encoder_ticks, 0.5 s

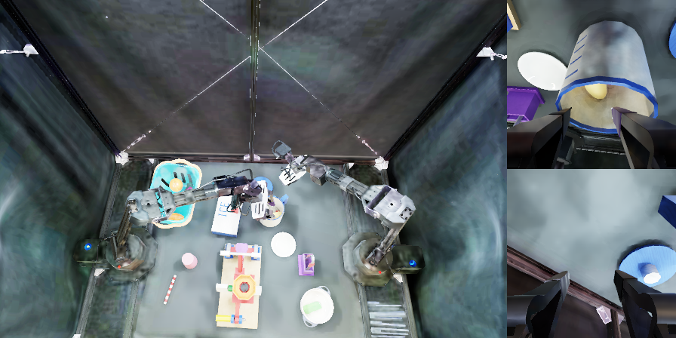R joints -46 11 14 -1 48 5, 319 -156 89, 22 18 -96, -66 75 -1, 48. L joints 23 28 -13 -22 53 -148, 156 -85 117, -12 -48 -87, 99 -4 -12, 42. Camera -229 5 1247, 44 -1 -90, 2 -100 2
1530,2171,2210,2031,2593,2101,48,2312,2371,1896,1802,2646,361,42

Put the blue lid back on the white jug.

1535,2157,2203,2031,2596,2107,48,2342,2242,1979,1792,2696,380,43
